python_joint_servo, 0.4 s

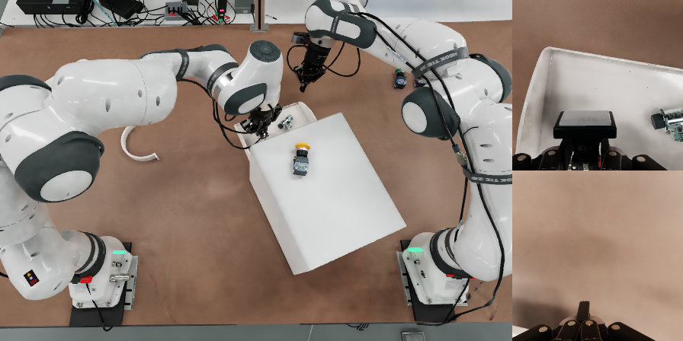R joints 27 51 -4 -67 26 103 -5, 590 -147 86, -37 25 -89, 27 -89 -36, 0. L joints -53 24 -1 -104 1 127 -86, 381 11 153, -1 1 -100, 52 -85 -2, 30. Camera -95 27 1024, 36 0 -93, -1 -100 -1
right.servo_j([0.465, 0.898, -0.062, -1.176, 0.454, 1.796, -0.088])
right.gripper.move(0.000)
left.servo_j([-0.933, 0.425, -0.021, -1.811, 0.024, 2.215, -1.498])
left.gripper.move(0.030)

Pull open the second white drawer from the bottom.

left.servo_j([-0.939, 0.484, -0.014, -1.812, 0.024, 2.287, -1.524])
left.gripper.move(0.000)
